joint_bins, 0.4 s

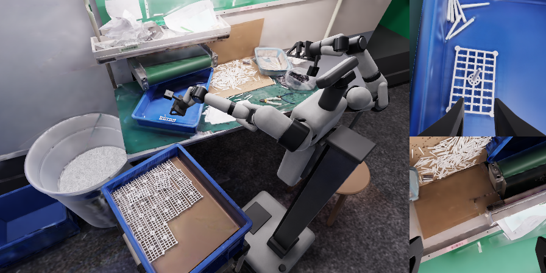R joints 45 70 127 -142 27 -41 -87, 278 -251 403, 79 0 -61, 29 88 37, 89. L joints -14 -42 28 -96 -24 54 18, 618 232 104, 60 36 -71, 60 -79 12, 24. Camera -212 714 983, 50 -43 -75, -65 -76 0

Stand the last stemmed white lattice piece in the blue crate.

128 128 128 128 128 128 128 253 119 128 141 143 121 118 123 70
